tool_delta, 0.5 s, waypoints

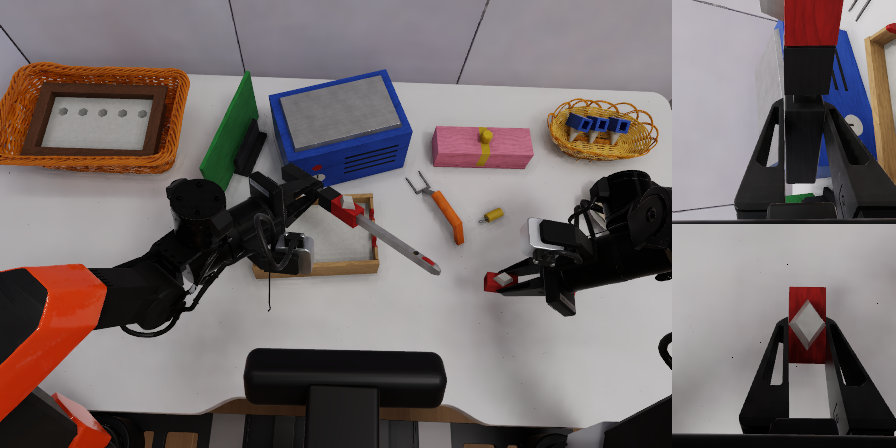R 246 657 208, -68 73 0, 15 13 98, 20. L -22 599 321, 73 27 62, 1 91 -41, 22. Camera 744, 2 91 41, 100 -2 0

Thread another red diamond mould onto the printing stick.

R542461477489497520480 L501498499501500500478
